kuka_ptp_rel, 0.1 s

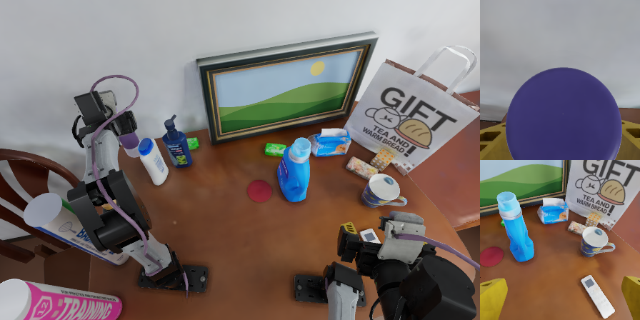R joints -18 22 78 -84 -7 -11, 74 -233 339, 87 -15 -46, -11 -99 12, 94. L joints 32 96 77 -21 8 6, 419 461 201, 72 28 -64, 37 -93 2, 61. Camera -93 29 840, 53 4 -85, 8 -100 1

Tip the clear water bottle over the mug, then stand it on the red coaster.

L: PTP_REL {A1 0.06, A2 -0.01, A3 0.19, A4 0.04, A5 0.02, A6 0.12}
L: GRIP(20.7)
